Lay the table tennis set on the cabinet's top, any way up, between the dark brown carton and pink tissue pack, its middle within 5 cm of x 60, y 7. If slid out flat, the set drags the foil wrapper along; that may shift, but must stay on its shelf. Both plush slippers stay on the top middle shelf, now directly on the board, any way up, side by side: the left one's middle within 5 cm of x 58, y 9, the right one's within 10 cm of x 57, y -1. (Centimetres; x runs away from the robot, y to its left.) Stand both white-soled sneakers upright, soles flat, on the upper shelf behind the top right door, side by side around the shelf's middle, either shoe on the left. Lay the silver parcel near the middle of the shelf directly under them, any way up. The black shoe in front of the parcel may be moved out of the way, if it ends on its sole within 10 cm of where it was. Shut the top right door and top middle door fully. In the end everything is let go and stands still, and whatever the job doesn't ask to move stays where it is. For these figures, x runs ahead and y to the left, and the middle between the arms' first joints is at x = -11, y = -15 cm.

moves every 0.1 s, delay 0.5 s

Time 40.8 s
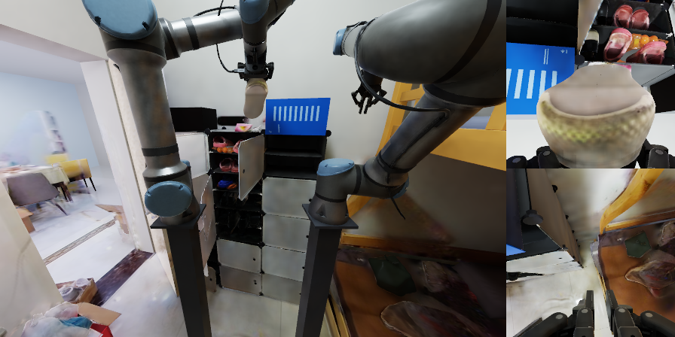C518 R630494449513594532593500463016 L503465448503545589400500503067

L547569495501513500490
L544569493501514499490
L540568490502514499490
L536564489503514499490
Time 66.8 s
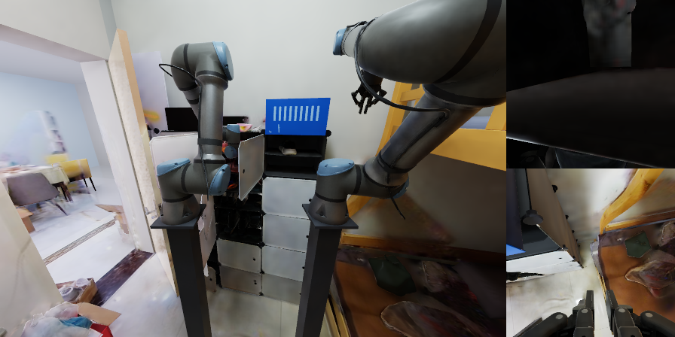C518 R630494449513594532593500463016 L507547542552500586414500552085

L493500503500496500500
L492499503500496500500
L493499502500496500500
L492499502500496500500
L492500502500495500500
L494500502501496500500
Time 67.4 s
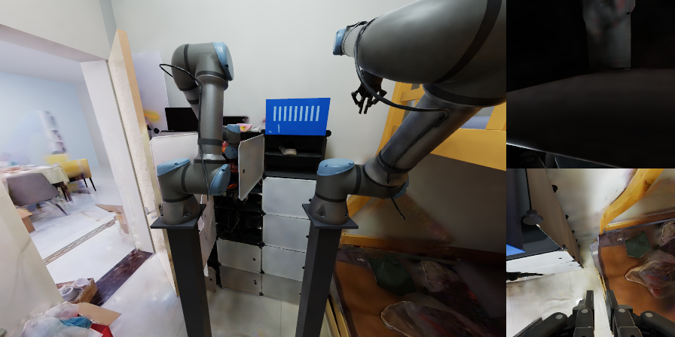C518 R630494449513594532593500463016 L507547543551500586414500551086

L495500502501497500500
L494500502500497500500
L494502502499497500500
L494502502500496500500
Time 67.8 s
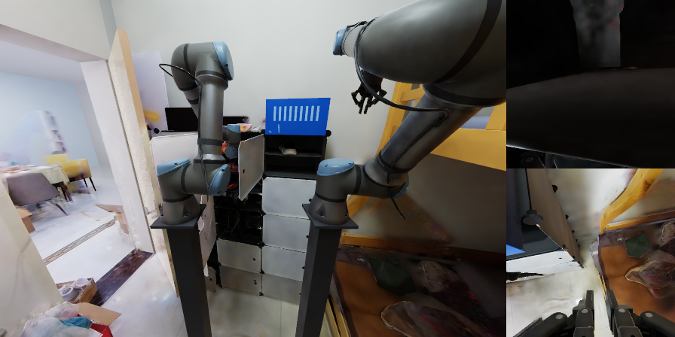C518 R630494449513594532593500463016 L504547544546500589411500546086

L495501502500497500500
L495501501
L496503501499498500495
L496503501500498500495
